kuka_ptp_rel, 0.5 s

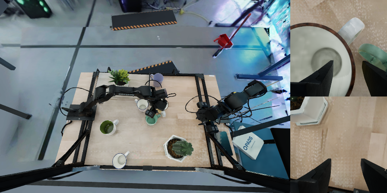R joints 30 47 51 -72 0 23, -83 -314 188, -17 32 -93, 98 14 -14, 36. L joints 7 130 113 -49 14 36, 16 -76 98, -20 -40 -90, -85 53 -5, 35. Camera -253 20 932, 41 0 -91, 2 -100 0

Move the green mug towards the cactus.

R: GRIP(36.4)
L: PTP_REL {A1 0.87, A2 -3.25, A3 0.38, A4 -3.82, A5 0.34, A6 0.83}
L: GRIP(35.6)
